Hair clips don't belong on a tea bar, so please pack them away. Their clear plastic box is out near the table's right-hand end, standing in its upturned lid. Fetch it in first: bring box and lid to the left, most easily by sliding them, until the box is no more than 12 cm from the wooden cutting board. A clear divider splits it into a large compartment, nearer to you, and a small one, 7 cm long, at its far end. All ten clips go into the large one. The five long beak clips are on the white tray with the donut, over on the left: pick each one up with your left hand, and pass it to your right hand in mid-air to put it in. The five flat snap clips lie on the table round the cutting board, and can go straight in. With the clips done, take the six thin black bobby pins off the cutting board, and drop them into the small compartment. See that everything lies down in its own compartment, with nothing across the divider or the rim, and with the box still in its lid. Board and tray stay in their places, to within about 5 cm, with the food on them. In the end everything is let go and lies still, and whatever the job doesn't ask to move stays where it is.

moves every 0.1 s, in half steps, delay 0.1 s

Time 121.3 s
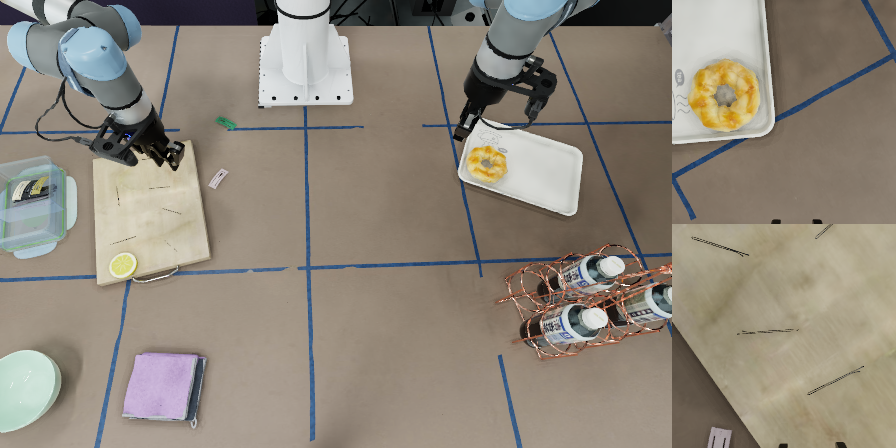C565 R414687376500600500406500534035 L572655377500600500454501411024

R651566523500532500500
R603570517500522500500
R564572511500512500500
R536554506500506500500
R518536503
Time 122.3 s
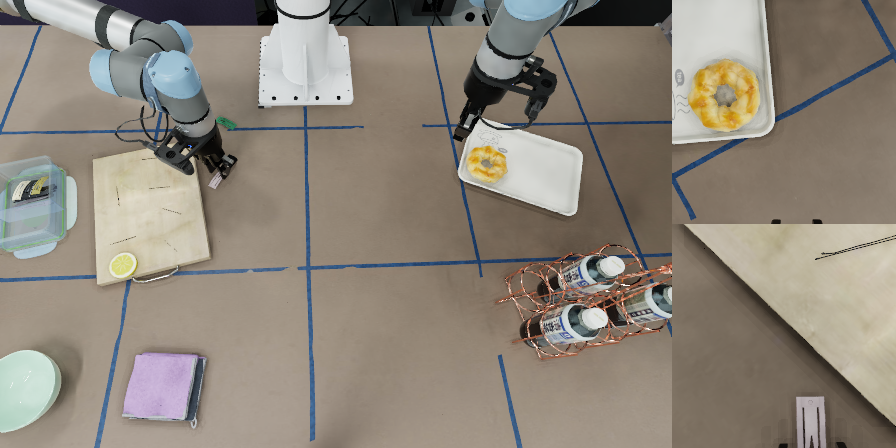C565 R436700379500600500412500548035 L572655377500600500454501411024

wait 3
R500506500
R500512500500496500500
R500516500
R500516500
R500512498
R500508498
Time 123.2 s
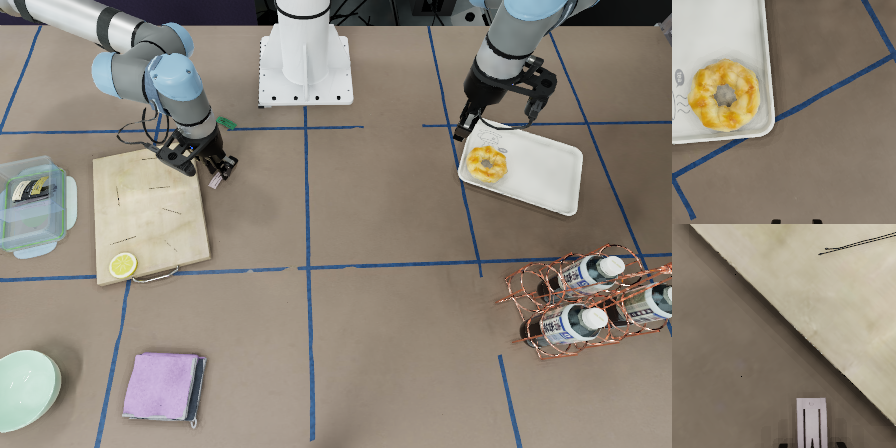C565 R436702379500600500412500547035 L572655377500600500454501411024

R500504498
hold
hold
hold
R500500500500500500465
R500500500500500500465
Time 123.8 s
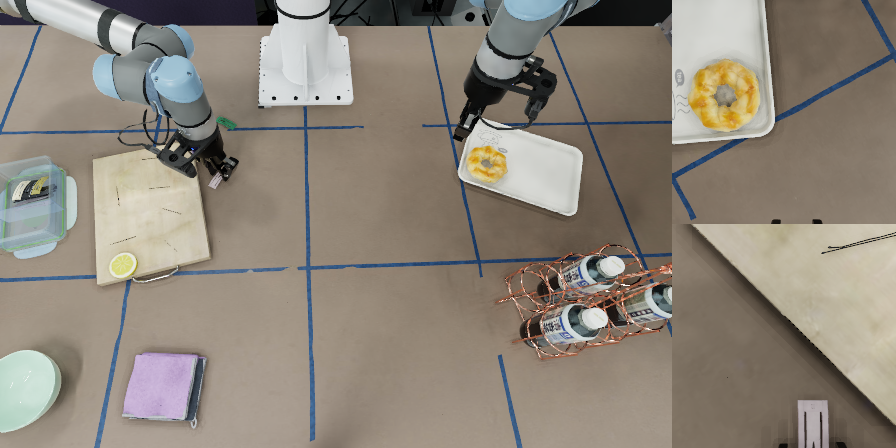C565 R436702379500600500412500547035 L572655377500600500454501411024

R500500500500500500465
hold
R500474500500500500472
R500448500500500500481
R474410497500496500481
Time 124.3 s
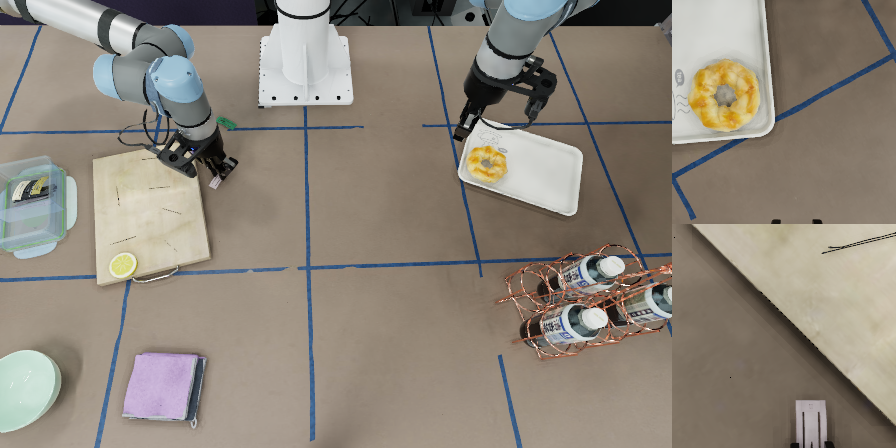C565 R436702379500600500412500547020 L572655377500600500454501411024

R446378492500490500481
R391390483500478500490
R345410477500468500490
R307434473500460500490
R285452470500456500490
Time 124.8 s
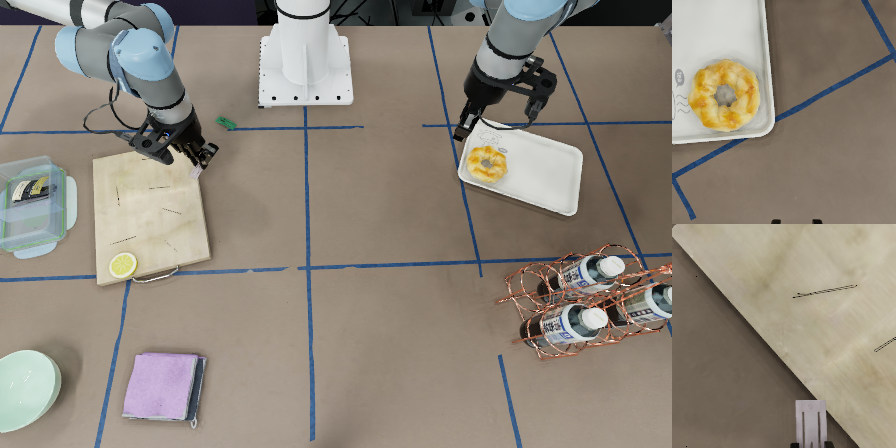C565 R425688377500600500408500540020 L572655377500600500454501411024

R275460470500452500490
R271466470500452500490
R269468470500450500490
R267470470500450500490
R267470470500450500490
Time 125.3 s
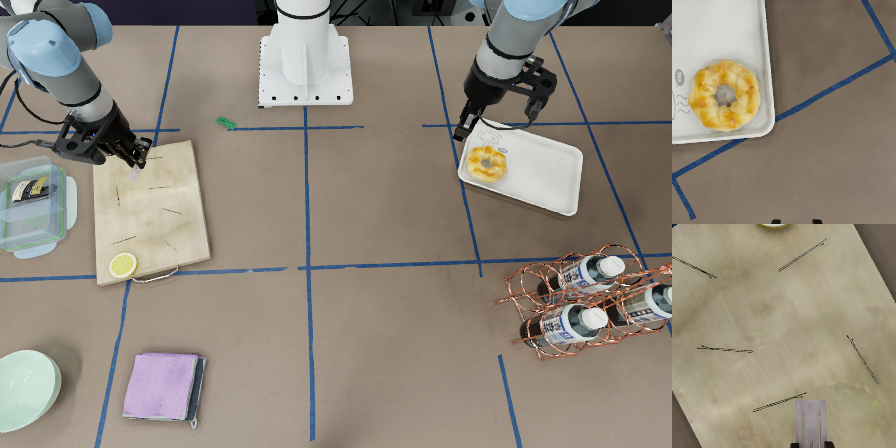C565 R392682372500600500401500516020 L572655377500600500454501411024

R265472470500450500490
R263476472500452500490
R263478472500452500490
R279494474500454500490
R293510477500454500490
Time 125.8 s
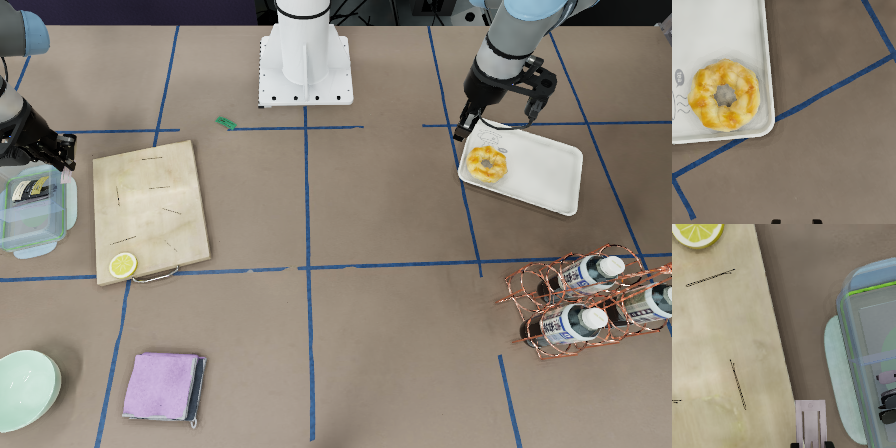C565 R357678367500600500401500490020 L572655377500600500454501411024

R341546483500466500490
R384576489500476500490
R428584493500488500490
R460582496500494500490
R480560499
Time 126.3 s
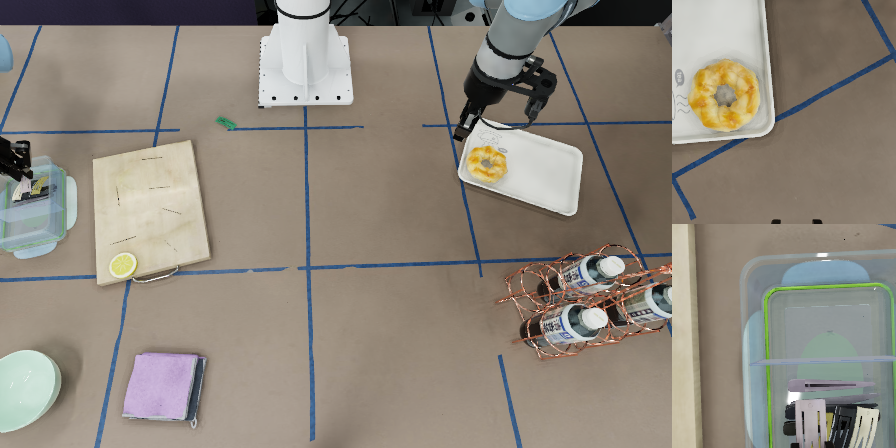C565 R334685364500600500404500473020 L572655377500600500454501411024

R492540500
R496522500
R498512500
R500506500
hold
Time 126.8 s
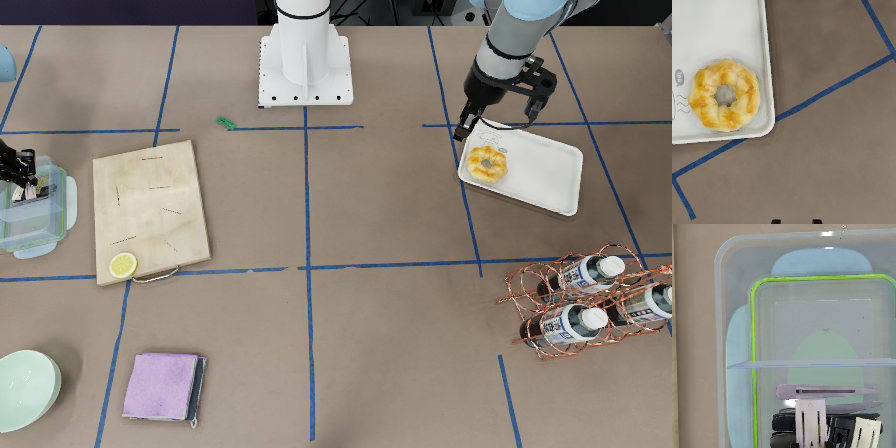C565 R332691364500600500404500472020 L572655377500600500454501411024

hold
hold
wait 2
R500498500500500500515
R500498500500500500515
R500472500500500500515
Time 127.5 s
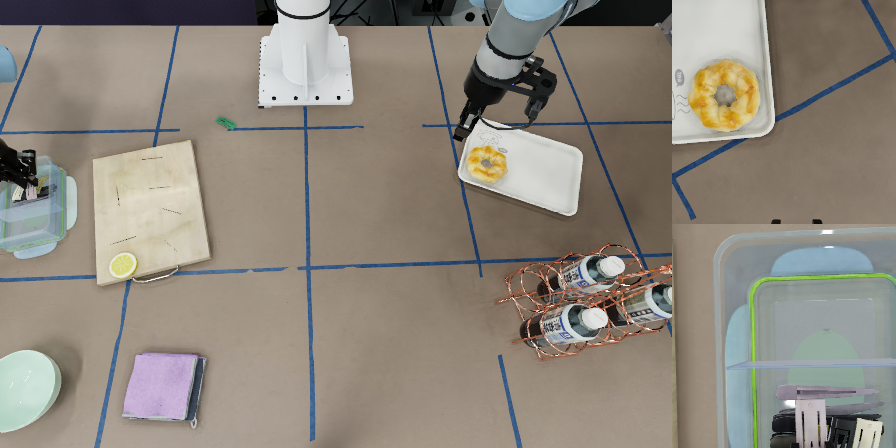C565 R332692364500600500404500473020 L572655377500600500454501411024

R500446500500500500515
R529416517500494500516
R558394537500486500500
R607416565500476500500
R644444586500466500500
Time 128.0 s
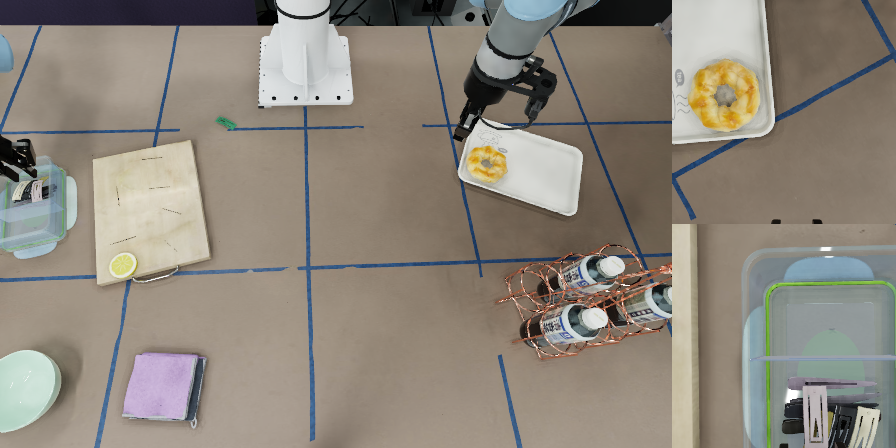C565 R336683366500600500405500470034 L572655377500600500454501411024

R674478604500460500500
R691500613500456500500
R699516619500454500500
R703524621500452500500
R705530623500452498500
